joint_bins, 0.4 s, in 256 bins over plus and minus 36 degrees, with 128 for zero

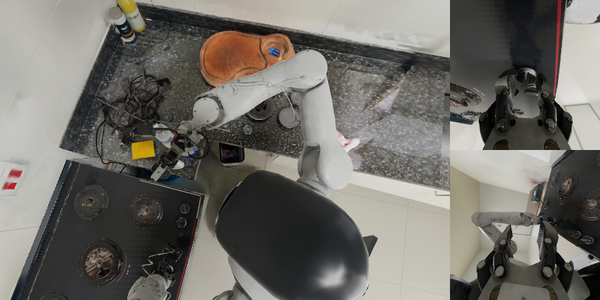R joints -147 47 153 -105 89 -15 28, 404 59 330, 7 99 -8, 25 -10 -96, 54. L joints 120 66 -70 -131 27 -7 0, 226 373 -1, 0 -1 -100, -100 -9 0, 38. Camera 197 -8 1010, 11 -17 -98, -83 -56 0

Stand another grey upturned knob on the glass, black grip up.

128 128 128 128 128 128 128 115 135 126 126 131 128 132 126 57
